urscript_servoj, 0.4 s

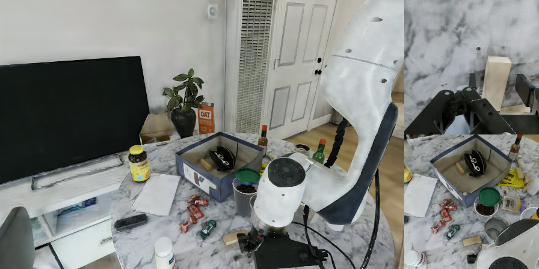R joints 11 37 12 -130 -66 161 125, 434 228 19, 13 -11 -98, 65 76 0, 52. Camera 267 607 601, 65 -62 -45, -70 -71 -2
servoj([0.1935, 0.6380, 0.2170, -2.2649, -1.1463, 2.8169, 2.1741])
rq_move(105)

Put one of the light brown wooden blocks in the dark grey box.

servoj([0.1943, 0.6435, 0.2150, -2.2610, -1.1480, 2.8212, 2.1749])
rq_move(106)
